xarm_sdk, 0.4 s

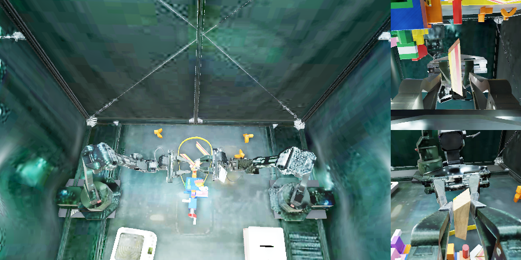R 127 -8 151, 0 100 -3, 100 -1 -2, 17. L 127 34 129, 0 -100 3, 100 0 6, 39. Camera -226 20 1231, 44 -2 -90, 1 -100 2
right.set_servo_cartesian([127.5, -8.5, 150.6, -150.6, -87.8, 60.3])
right.set_gripper_position(279)
left.set_servo_cartesian([127.2, 33.9, 129.4, 64.4, 86.5, -25.6])
left.set_gripper_position(636)

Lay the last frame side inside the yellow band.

right.set_servo_cartesian([131.7, -5.5, 164.1, 27.4, -89.9, -117.6])
right.set_gripper_position(0)
left.set_servo_cartesian([125.9, 17.8, 129.7, 66.5, 86.1, -23.7])
left.set_gripper_position(653)
